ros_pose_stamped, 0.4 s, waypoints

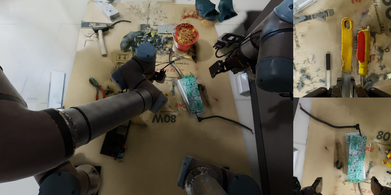R 420 -287 276, 15 2 -99, -17 98 -1, 87. L 463 19 45, 0 0 -100, -95 30 0, 18. Camera 100 14 779, 39 1 -92, 1 -100 0
right_pose: {position: {x: 0.4201, y: -0.2869, z: 0.2765}, orientation: {x: -0.088, y: 0.993, z: 0.001, w: 0.074}}
right_gripper: {position: 0.0873}
left_pose: {position: {x: 0.4630, y: 0.0192, z: 0.0453}, orientation: {x: 0.592, y: -0.806, z: 0.000, w: 0.000}}
left_gripper: {position: 0.0180}

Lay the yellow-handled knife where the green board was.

right_pose: {position: {x: 0.4203, y: -0.2869, z: 0.2764}, orientation: {x: -0.088, y: 0.993, z: 0.001, w: 0.074}}
right_gripper: {position: 0.0876}
left_pose: {position: {x: 0.4647, y: 0.0165, z: 0.0430}, orientation: {x: 0.601, y: -0.799, z: -0.001, w: 0.000}}
left_gripper: {position: 0.0004}
